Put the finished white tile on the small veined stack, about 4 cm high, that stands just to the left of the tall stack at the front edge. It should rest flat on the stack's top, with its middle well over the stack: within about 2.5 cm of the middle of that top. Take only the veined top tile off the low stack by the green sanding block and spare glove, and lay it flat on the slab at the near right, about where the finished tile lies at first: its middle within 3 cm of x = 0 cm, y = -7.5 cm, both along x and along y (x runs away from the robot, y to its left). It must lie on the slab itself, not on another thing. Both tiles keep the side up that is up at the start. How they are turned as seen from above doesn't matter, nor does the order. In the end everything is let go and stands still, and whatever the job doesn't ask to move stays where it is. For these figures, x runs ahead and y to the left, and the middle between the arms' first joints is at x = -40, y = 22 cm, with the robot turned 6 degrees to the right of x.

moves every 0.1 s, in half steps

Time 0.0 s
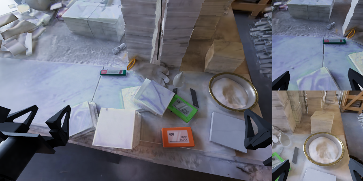C560 R568569276509536593600499490089e548559118 L442570283506538592600500493089e440558124

R500506498495492490494
R496510494491484481494 L506496502
R495514492486480475489 L506496502
R497516492486480473492 L504496502
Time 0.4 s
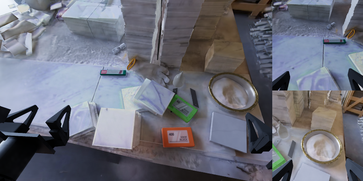C560 R568571275506541591599485500077e559558118 L442570283506538592600500493089e440558124

R493518492486478473488
R495518492486478471492
R497516492486478471489
R495516492484478473493
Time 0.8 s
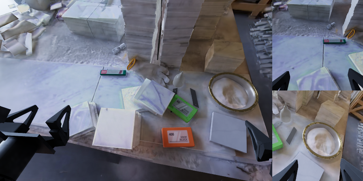C560 R568575273502549587592466518062e576555118 L442570283506538592600500493089e440558124

R497516492484478473489
R498514494486478471492
R500514494488478471488
R498516494486478473493
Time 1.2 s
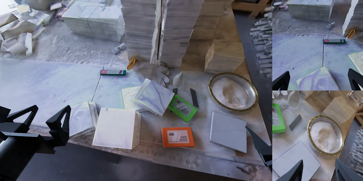C560 R567578272499557582580451535046e593551122 L442570283506538592600500493089e440558124

R500516494486480473489
R500514496486480471492
R500514496486478471488
R502514496486478471493e559476538
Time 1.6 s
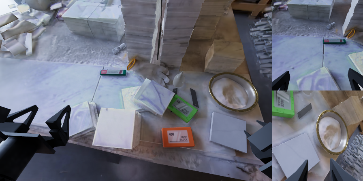C560 R566582270500566575561441552031e608545129 L442570283506538592600500493089e440558124

R506512496486480471489e551478537
R500514494486482473492
R491516493486478475488
R506512498488480473493
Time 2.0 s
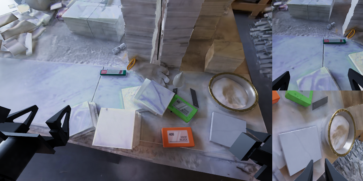C560 R565586268501573569543438565017e617541137 L442570283506538592600500493089e440558124

R510502505495490482500e518492523
R504500506495490484494e503502516
R492512495491486483494
R483520485487486487500
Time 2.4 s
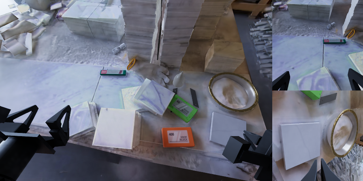C560 R565589267505577563525437574006e622538143 L442570283506538592600500493089e440558124

R502506498491488483494e511496521
R511500509495486478494e506500524
R496506500495490488500
R490506495496496498500
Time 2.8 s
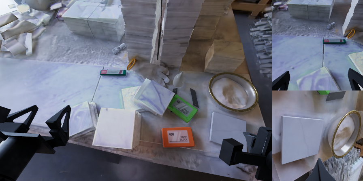C560 R567589269510578562512437577000e624537147 L442570283506538592600500493089e440558124

R496500496e492508495
R496500498e489508493
R494500498
R487504493
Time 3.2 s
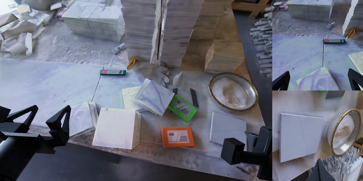C560 R567589269511578562512438577000e624537147 L442570283506538592600500493089e440558124

R494500496
hold
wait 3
R520514507498502500500
R541528513
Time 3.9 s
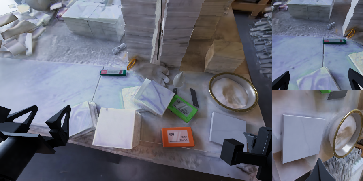C560 R569590269510579561513438578000e623538146 L442570283506538592600500493089e440558124

R559538516496506500500e481514481
R563544514494506500500e475520480
R555546512494506500500
R528534504
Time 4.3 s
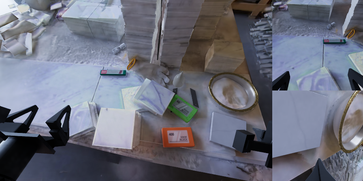C560 R580597272512580558515440579000e620540144 L442570283506538592600500493089e440558124

R535532508496504500500
R545538515e480518495
R531544514e470524494
R508554503
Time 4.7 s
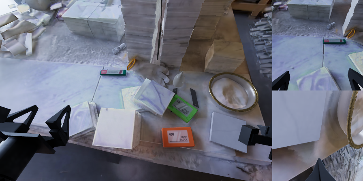C560 R589605275515581557517441579000e617543143 L442570283506538592600500493089e440558124

R473544490
R468524494
R464508496
R454504495
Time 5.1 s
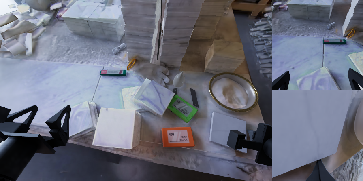C560 R584610274516581557517441579000e613546143 L442570283506538592600500493089e440558124

R449502493e466524494
R445504490e461526493
R457486491498500506500
R477468491
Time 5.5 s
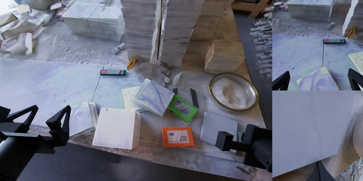C560 R577609273514582556518442580000e608549142 L442570283506538592600500493089e440558124

R482452493500498502500
R476448494502496498500
R461456489502494498500e483508489
R455468489e469516486
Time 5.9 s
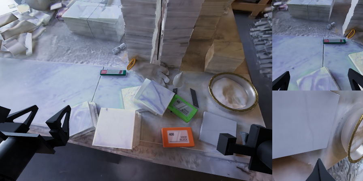C560 R573600271514582556515443580000e610548142 L442570283506538592600500493089e440558124

R453478489500496504500
R457488485498496504500
R478486493e475512490
R488486499e469516488
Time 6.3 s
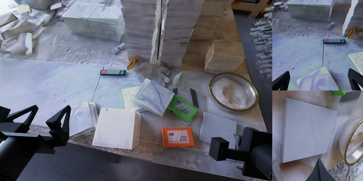C560 R566596269512582557514442580000e606550140 L442570283506538592600500493089e440558124

R480490497502498502500
R471494492
R483492493e475510490
R488492497e471514488
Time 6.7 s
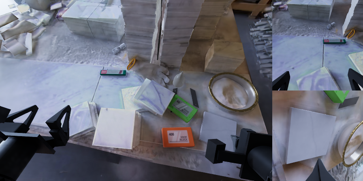C560 R563595268511581557513442580000e602552138 L442570283506538592600500493089e440558124

R484492497500498500500
R480496493
R492494499e483506493
R502494504e483506493
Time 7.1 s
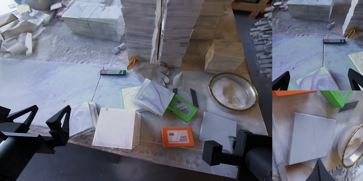C560 R561594267511582557512442581000e599554137 L442570283506538592600500493089e440558124

R498496502
R490502497
R496500498
hold
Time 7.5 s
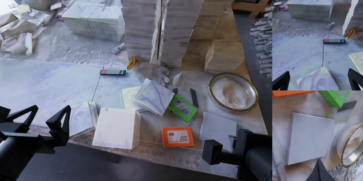C560 R560594267511582557512442581000e597555138 L442570283506538592600500493089e440558124

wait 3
R496506524494508498500
R491512547486516495500
R485506577485522493500
R488502591485524491500e413550614
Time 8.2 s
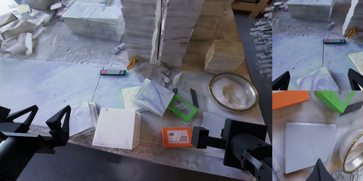C560 R557597271516586548517450585000e594558147 L442570283506538592600500493089e440558124

R489502581487522493500e400546595
R481520577486522495500e392542591
R477534576484518497500e398530591
R483526551490510499500
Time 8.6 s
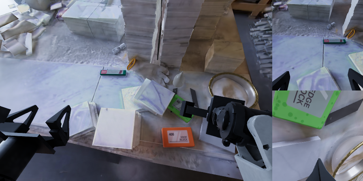C560 R556602286528590535527458587000e575566164 L442570283506538592600500493089e440558124

R494524534
R508532524e456508503
R513542515e450510495
R496540506
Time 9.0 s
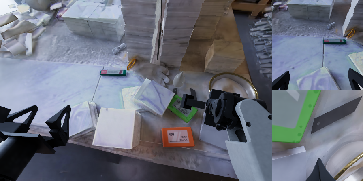C560 R560606292530589535528457586000e568567167 L442570283506538592600500493089e440558124

R479532491
R489520487500496502500
R491514479500494500500e480504471
R486514469498494500500e478504465
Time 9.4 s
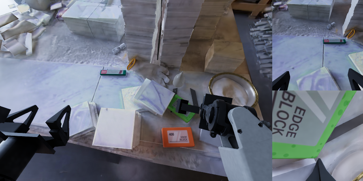C560 R557609290528588538524456586000e565568164 L442570283506538592600500493089e440558124

R481516463496490502500
R473516462496484502500
R471516456494478502500
R471518450494472502500
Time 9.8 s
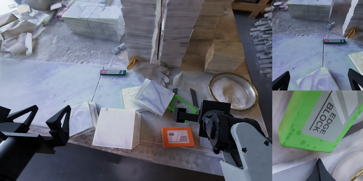C560 R554608287525587542516453587000e565568159 L442570283506538592600500493089e440558124

R474520444492470503500
R476522441490470501500
R478526441490472501500
R480526443490470501500
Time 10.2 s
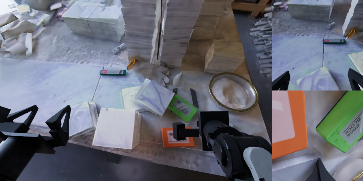C560 R549607280515587548495453588000e573566151 L442570283506538592600500493089e440558124

R487504457490482503500
R492484470488494503500
R500470472500502502514
R505458478516504503507
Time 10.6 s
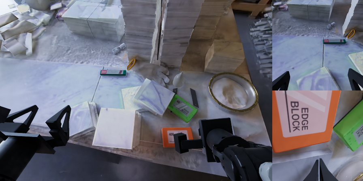C560 R547604274511588546491455589005e577564146 L442570283506538592600500493089e440558124

R507474457524506504509
R511494459518506501500
R513504449516508503500
R509504459514506503500
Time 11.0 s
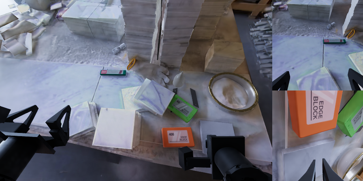C560 R549602268511582557495443582010e578561134 L442570283506538592600500493089e440558124

R511496457520508503508
R510498463516506503508
R509496455518506505500
R507500461514506503500
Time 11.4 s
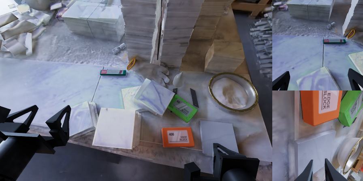C560 R551600260511572569500431572017e577556119 L442570283506538592600500493089e440558124

R511498455520508503508
R510500463516506503508
R513498449520508505500
R507500461514508505500
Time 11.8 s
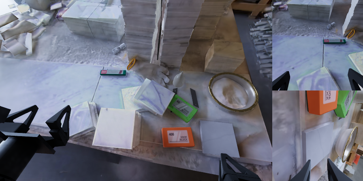C560 R553598253512561578504421561025e575550107 L442570283506538592600500493089e440558124

R509508457520508503505
R505514456528508502505e486464445
R504514466520506501500e494474464
R504534468512502497500
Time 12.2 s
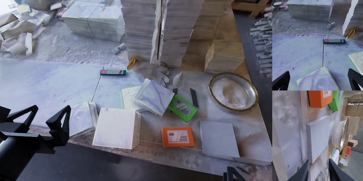C560 R553599247515547587507412546029e572544098 L442570283506538592600500493089e440558124

R503526482522500497500
R501526486522500497500
R501524486512502497500
R499522488508502499500e504498500
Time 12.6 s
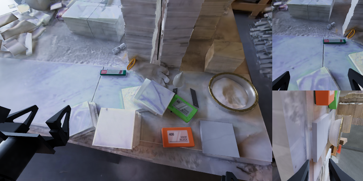C560 R553602244516535592505406534029e570543096 L442570283506538592600500493089e440558124

R500516494510500499500e508502503
R500516494510500497500
R506518496512500495500
R502516494512500497500
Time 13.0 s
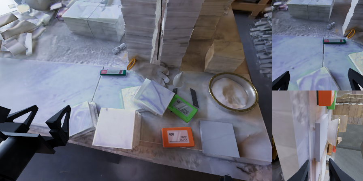C560 R553605243516526595504404526029e570543096 L442570283506538592600500493089e440558124

R500514496508500499500
R500508500e511504507
Re515502507
R502498504
